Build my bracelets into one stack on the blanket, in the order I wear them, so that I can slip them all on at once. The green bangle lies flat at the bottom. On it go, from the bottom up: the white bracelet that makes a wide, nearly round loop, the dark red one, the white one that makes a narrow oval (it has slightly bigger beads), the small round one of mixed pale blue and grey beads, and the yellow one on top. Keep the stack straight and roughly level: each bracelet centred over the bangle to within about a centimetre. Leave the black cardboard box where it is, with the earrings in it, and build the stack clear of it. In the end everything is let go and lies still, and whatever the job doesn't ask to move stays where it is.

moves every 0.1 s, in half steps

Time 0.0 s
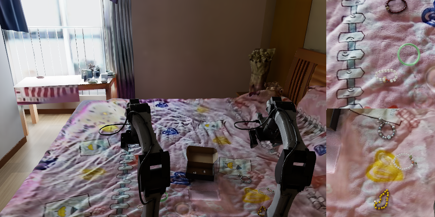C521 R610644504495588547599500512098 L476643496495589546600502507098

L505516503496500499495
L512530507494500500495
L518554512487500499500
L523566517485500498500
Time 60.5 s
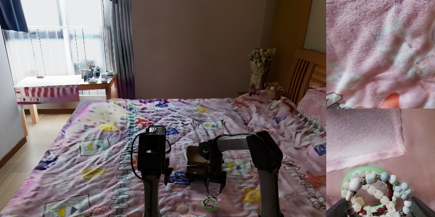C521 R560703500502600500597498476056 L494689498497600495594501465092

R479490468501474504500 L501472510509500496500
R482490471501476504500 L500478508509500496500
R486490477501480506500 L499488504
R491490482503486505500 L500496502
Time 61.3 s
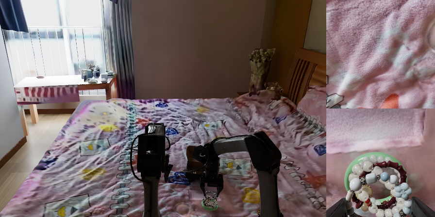C521 R557706496502600500599498488056 L494685499499600499594501465092

R502500493501496506500
R502496493501496504500
R500492494501496506500
R500492494501498506500
R500492494
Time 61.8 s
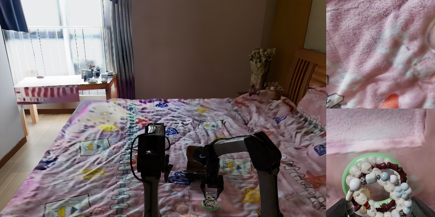C521 R557707496502600499599498489056 L494685499499600499594501465092

R501490496501498506500
R499488496503498505500
R498488499
R498492499
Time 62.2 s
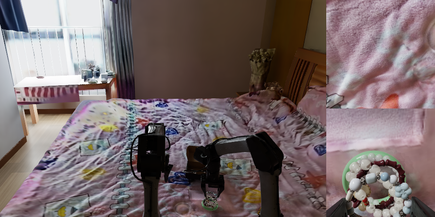C521 R557705496501600501599499490056 L494685499499600499594501465092

hold
hold
hold
R496506499500494500500
R493510498500490500500
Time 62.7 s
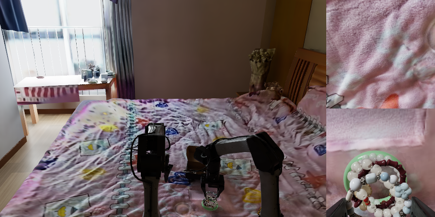C521 R557706496500600502600500491056 L494685499499600499594501465092

R493510496500488500500
R495514495498492499500
R497516497
R497514497
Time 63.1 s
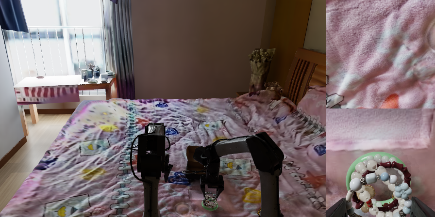C521 R556706496499600502600501494056 L494685499499600499594501465092

R499514496
R499512496
R499512496
R499512496
R499512496
R499512496
R501512498
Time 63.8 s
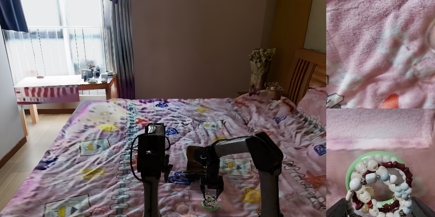C521 R556707495500600501600500495056 L494685499499600499594501465092

R501508498
hold
hold
hold
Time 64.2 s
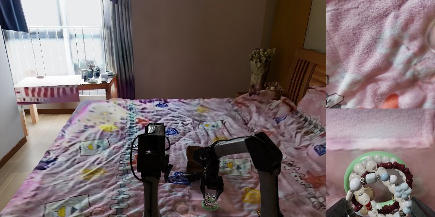C521 R556708495500600501600500495056 L494685499499600499594501465092

R500500500500500500518
R500500500500500500518
R500500500500500500511
hold
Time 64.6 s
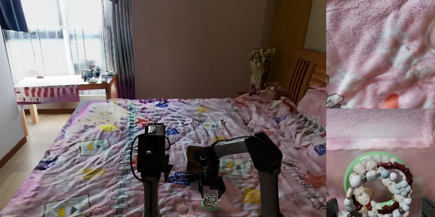C521 R556708495500600501600500495073 L494685499499600499594501465092

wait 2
R494486508503500503500
R489470513505500505500
R489452513505500505500
R487434516508500506500
R504444509505492505525
R525456500503484503525
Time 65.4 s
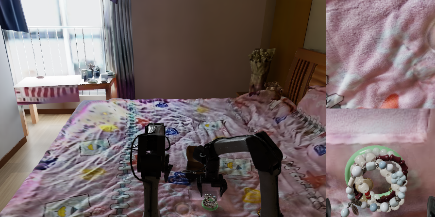C521 R556704494502600499600498497092 L494685499499600499594501465092

R549462498503470503512
R567464497503460503500
R585472493503454503500
R584478491502448501500
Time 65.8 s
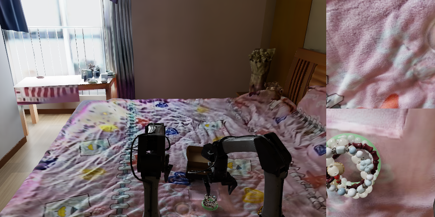C521 R565701493501600498599499512097 L494685499499600499594501465092

R584482491500446502500
R584484491500444502500
R586486488500442502500
R583486487500442502500
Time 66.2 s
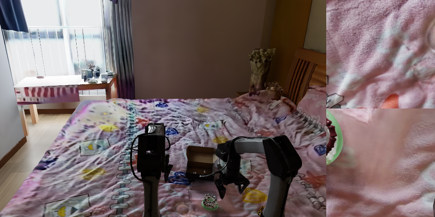C521 R580701491501600496592501539097 L494685499499600499594501465092

R584486489502440501500
R586488488502440501500
R585488486500440502500
R585488484500440502500
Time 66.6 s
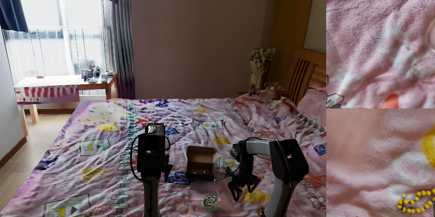C521 R593700489500600495579503561097 L494685499499600499594501465092

R579490486500442502500
R571490486500448500500
R559490489502454500500
R539490492502466500500
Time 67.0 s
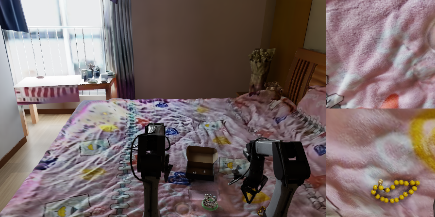C521 R603700487500600494563505578097 L494685499499600499594501465092

R535490491502474500500
R533490492502478500500
R534490489501482498500
R530490490501484498500
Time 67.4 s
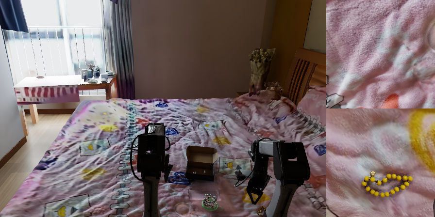C521 R607700487500600494554505584097 L494685499499600499594501465092

R529490491501486498500
R529490491501488498500
R528490489501488498500
R526490489502490500500
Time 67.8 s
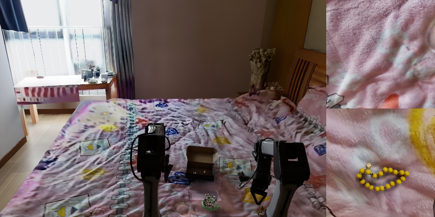C521 R610700486500600493548506588097 L494685499499600499594501465092

R518490491502494500500
R513490493
R509492494
R509492494
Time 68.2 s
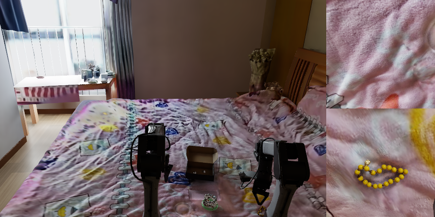C521 R611700486500600493545506589097 L494685499499600499594501465092

R509492494
R507492494
R505494497
R504498499
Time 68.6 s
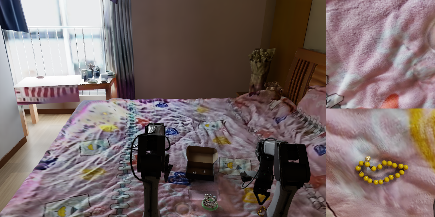C521 R612699485500600494546505589097 L494685499499600499594501465092

hold
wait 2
R502524500497500497495
R504548499495500495495
R504544499495500495495
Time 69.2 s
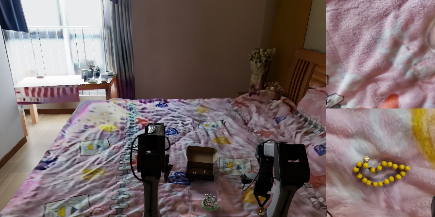C521 R613703485502600493546505589093 L494685499499600499594501465092

R501546498491500496500
R500546502493500496500
R498550500493500496500
R498536499493500498500
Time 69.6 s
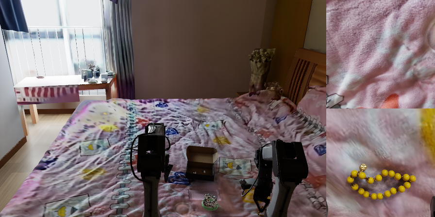C521 R614709484503600491546507589092 L494685499499600499594501465092

R498528500
R497526503
R496528501
R496528499
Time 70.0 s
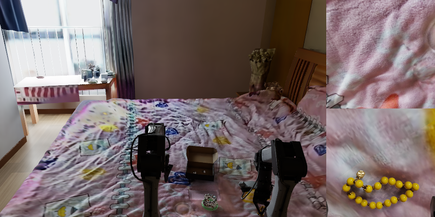C521 R614713484504599490546507588092 L494685499499600499594501465092

R496522501
R496522501
R497522503
R496524501
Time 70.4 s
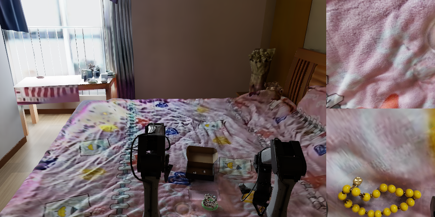C521 R614716485504599490546507588092 L494685499499600499594501465092

R496518499
R496512499
R496508501
R497508503
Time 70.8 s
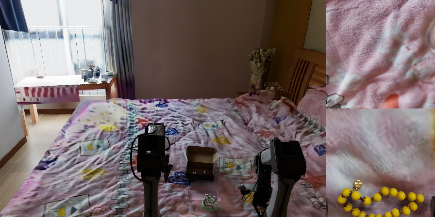C521 R614717484504599490546508588092 L494685499499600499594501465092

R497508503
R496506501
R496504501
R496502501
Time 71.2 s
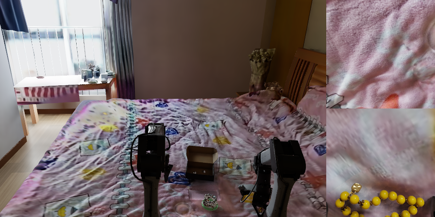C521 R614717485504599489546508588092 L494685499499600499594501465092

hold
hold
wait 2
R500500500500500500495
R500500500500500500495
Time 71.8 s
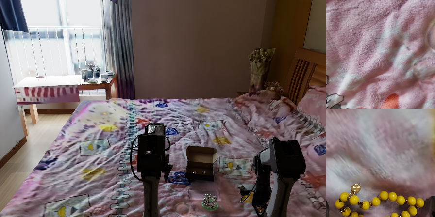C521 R614717485504599489546508588090 L494685499499600499594501465092

R500500500500500500492
R500500500500500500492
R500500500500500500492
R500500500500500500492
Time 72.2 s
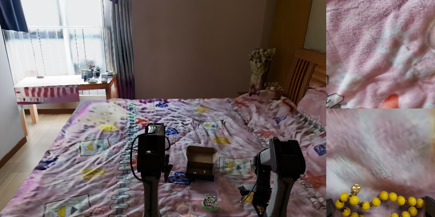C521 R614718484504599489546508588079 L494685499499600499594501465092

R500500500500500500492
R500500500500500500492
R500500500500500500492
R500500500500500500495
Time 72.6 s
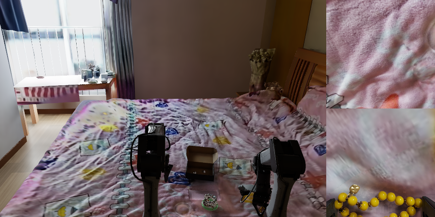C521 R614718484504599489546508588074 L494685499499600499594501465092

R500500500500500500495
R501486512504500499506
R502472522508500498500
R502456524508500498500
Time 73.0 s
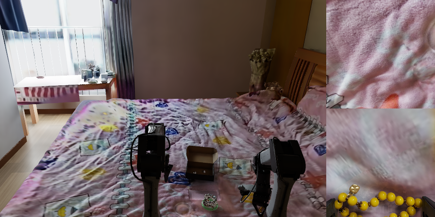C521 R614718484504599489546508588074 L494685499499600499594501465092

R503438526510500499500
R491440521510506499500
R479446514508512500500
R459446517510524498500
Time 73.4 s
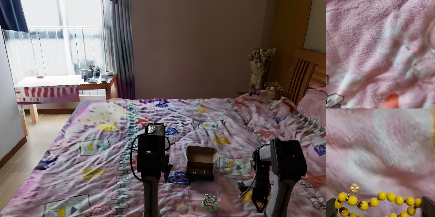C521 R612712483505599486547510588074 L494685499499600499594501465092

R445440527512534499500
R431444538518546499500
R423452538519554501500
R418460534517560502500
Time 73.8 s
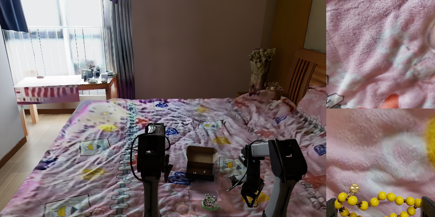C521 R601706486506599488562506579074 L494685499499600499594501465092

R415462530513562503500
R413464531512564505500
R412468529510564506500
R412470527510564506500
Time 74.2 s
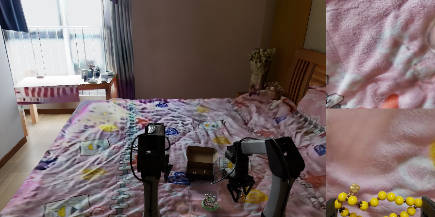C521 R589703489504600492578502563074 L494685499499600499594501465092

R410472527510564506500
R409476525508564506500
R409480525506564507500
R411482525506564507500
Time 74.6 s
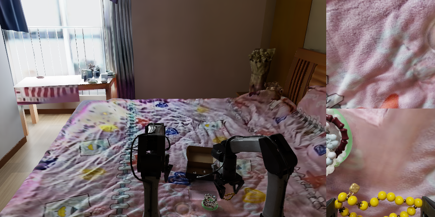C521 R574701491503600494593500537074 L494685499499600499594501465092

R416482526506560507500
R435482521506548507500
R445486520506542507500
R451490519506536507500
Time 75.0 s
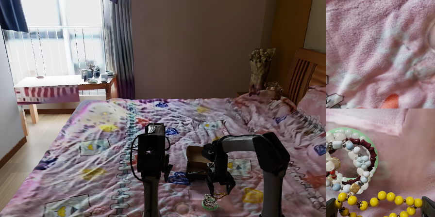C521 R565702493502600494599499516074 L494685499499600499594501465092

R452490521506532507500
R455490520506526507500
R460488521506522507500
R468486519506516507500
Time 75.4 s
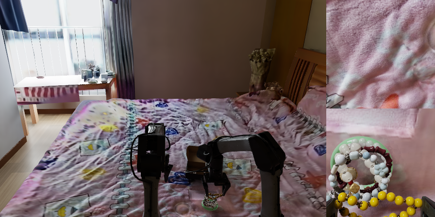C521 R561703493502600495600498505074 L494685499499600499594501465092

R476490519506510507500
R480494518506506507500
R484500517504504507500
R486504512503502505500
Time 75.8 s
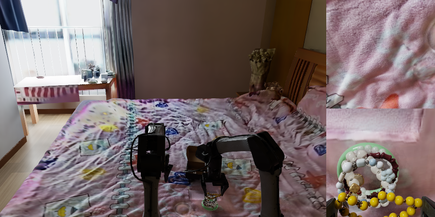C521 R559704495500600497600500501074 L494685499499600499594501465092

R490502509
R493500504
R494500501
R494500501
R494500501
R494498501
R496498501
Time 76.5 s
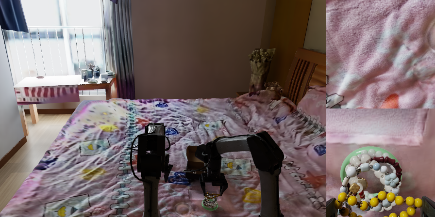C521 R558704495500600497600500500074 L494685499499600499594501465092

R496498501
R496498501
R497498503
R499498502
R499498502
R499498502
R499498502
R496502501
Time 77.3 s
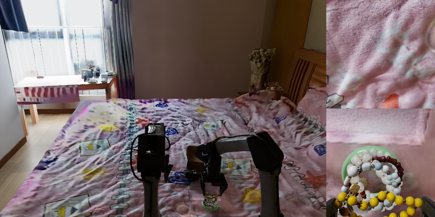C521 R558704495499600497600501500074 L494685499499600499594501465092

R492508502
R494510500
R498516499
R500518498
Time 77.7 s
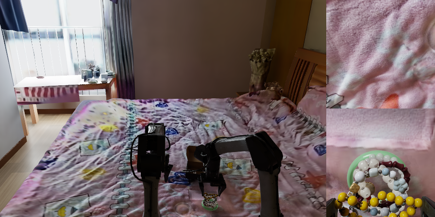C521 R556705496498600499600502500074 L494685499499600499594501465092

R503516495
R506514490
R507510488
R508510490
R508510490
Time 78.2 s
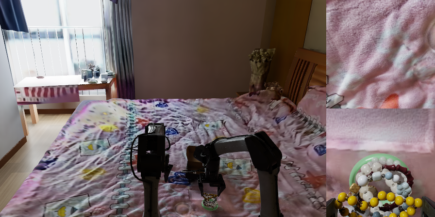C521 R555706497498600499600502500074 L494685499499600499594501465092

R508510490
R506508492
R505504495
hold
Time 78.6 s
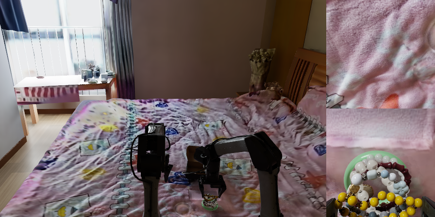C521 R556707496499600497600501500074 L494685499499600499594501465092

hold
hold
hold
R500500500500500502518
R500500500500500502518
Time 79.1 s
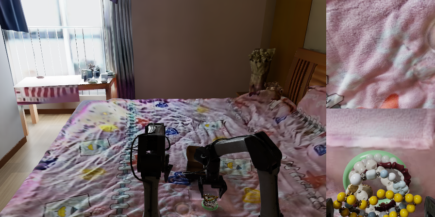C521 R556707495499600497600501500081 L494685499499600499594501465092

R500498500500500502511
R499496502
R499496502
R500496502
R494482510505500503500
R490466517507500504500
R490450517507500504500
R488432519508500506500
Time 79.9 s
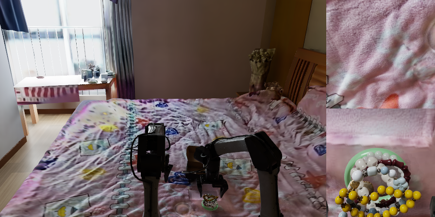C521 R556705495499600496600501500091 L494685499499600499594501465092

R495438512505500505500
R499450504505500503500
R499444504
R494432510505500505500
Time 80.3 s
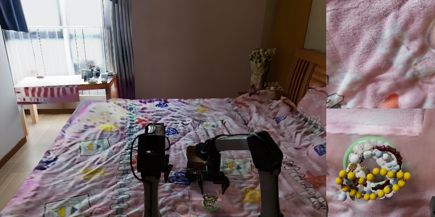C521 R557700494501600493600499500091 L494685499499600499594501465092

R490418517510500506500
R488416518510500508500
R489436515510500508500
R491458515510500506500
